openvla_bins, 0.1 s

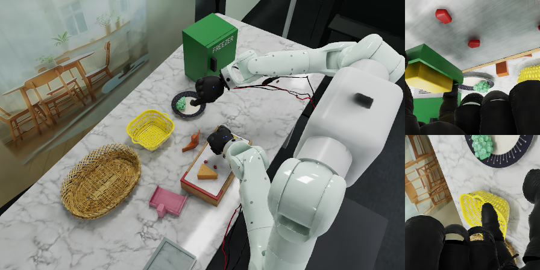R -8 -139 1241, -18 42 89, 96 -14 26, 49, tips -8 -113 203, -5 -173 194, -10 -130 105, 7 -131 92, 23 -123 99. L 91 30 1177, 29 22 93, -79 -50 36, 59, tips -43 105 208, -44 184 193, -21 130 100, -12 126 86, 11 123 92. Camera 1079, 0 -57 -82

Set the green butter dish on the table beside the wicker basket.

128 128 128 128 128 128 141 128 128 128 128 128 128 128 128 128 128 128 128 128 128 128 128 127 126 128 128 128 121 128 128 128 128 128 128 128 128 128 128 128 128 128 128 128
